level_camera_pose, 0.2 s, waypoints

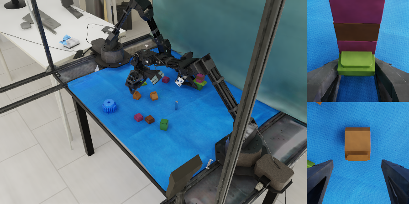R -89 839 1104, -14 99 9, -50 1 -86, 56. L 230 873 1186, 74 42 -53, -59 0 -81, 31. Camera 891, 0 64 77, 100 0 0
R478710526486599509450501414056 L558718546574542447441500419031

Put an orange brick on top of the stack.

R479716525488599507450500414058 L558718546574542447442500419016
